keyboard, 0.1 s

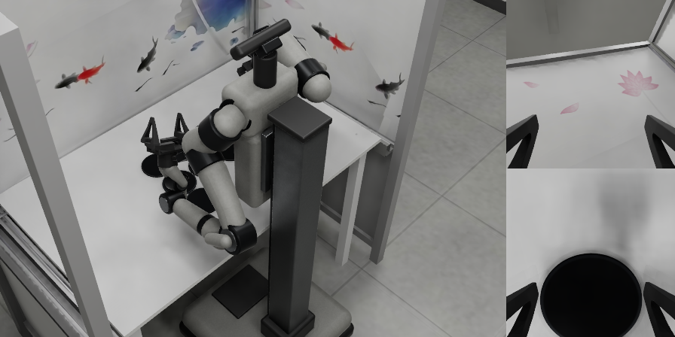R 4 1528 1931, -16 96 22, 81 0 59, 90. L -243 1213 1359, 0 -86 51, 73 34 58, 89. Base. Camera 1573, 0 72 69, 100 0 0

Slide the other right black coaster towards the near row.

R> d3 f4 w3 l1 x1 L> x1
